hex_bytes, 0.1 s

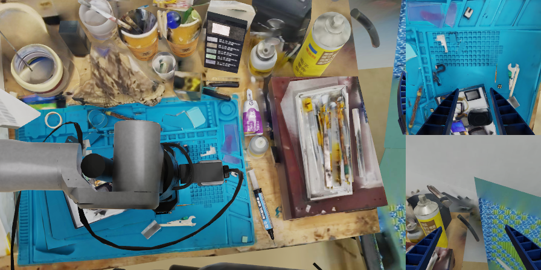R 377 779 246, -16 24 96, 99 -3 17, 102. L -62 973 92, 12 99 2, 13 0 -99, 51. Camera 1027, 0 98 19, 100 0 0

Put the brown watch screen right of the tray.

8008008008008008000006B37FA7E880F7B874A7E1
